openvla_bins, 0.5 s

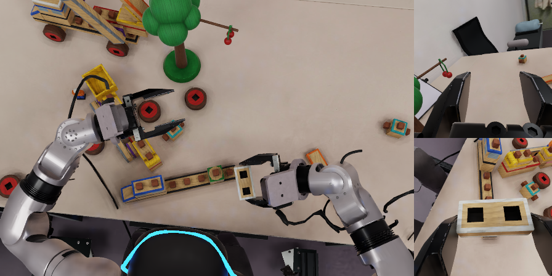R 77 83 780, -81 10 57, -17 -98 -7, 63. L -59 -53 700, 96 -29 5, 28 96 3, 48. Camera 917, 0 -27 -96

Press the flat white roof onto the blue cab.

112 114 94 164 132 87 67 119 131 127 81 152 136 144
